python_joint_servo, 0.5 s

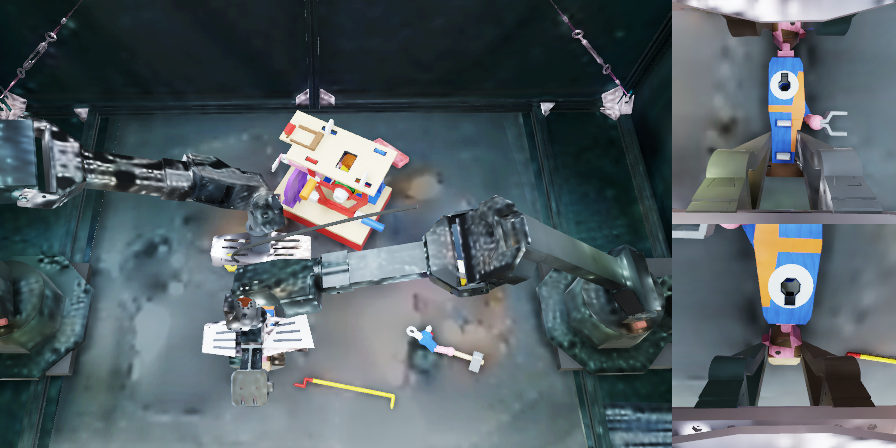R joints 2 49 -35 17 75 -92, -82 85 19, -27 -1 -96, 1 -100 1, 28. L joints 15 22 15 -20 59 -64, 40 82 35, -31 0 -95, 0 100 0, 22. Camera -313 -21 961, 45 -1 -89, -1 -100 1
right.servo_j([0.038, 0.857, -0.603, 0.293, 1.311, -1.599])
right.gripper.move(0.028)
left.servo_j([0.268, 0.379, 0.267, -0.348, 1.035, -1.114])
left.gripper.move(0.022)

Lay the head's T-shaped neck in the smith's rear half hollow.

right.servo_j([0.038, 0.848, -0.602, 0.293, 1.311, -1.599])
right.gripper.move(0.000)
left.gripper.move(0.000)
